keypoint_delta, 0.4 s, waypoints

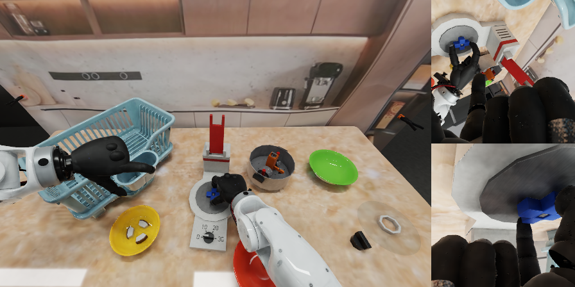R -5 580 319, -63 77 8, -10 2 -99, 44, tips -11 -121 190, -10 -172 187, -10 -141 106, 3 -138 95, 18 -131 88. L -213 387 263, 30 95 -3, 72 -21 66, 64, tips -26 116 187, -20 195 186, -14 141 92, 4 140 85, 17 139 82. Camera 615, 0 71 70, 100 0 0

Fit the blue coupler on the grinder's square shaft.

R500500500503502515500502484t491502501i494491503l500500500 L500500500503499503497501497t501500500i500500500m500500500
